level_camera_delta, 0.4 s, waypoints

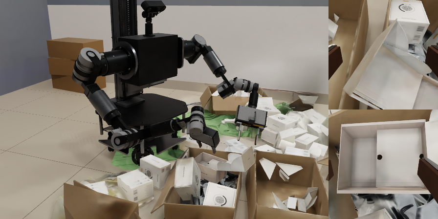R 216 695 1337, 25 85 47, 78 10 -61, 74. L 394 620 1277, -26 67 -70, -97 -17 19, 73. Base. Camera 947, 0 34 94, 100 0 0

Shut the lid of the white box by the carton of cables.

R500498499499500499435 L500517492499500499501 B500500500
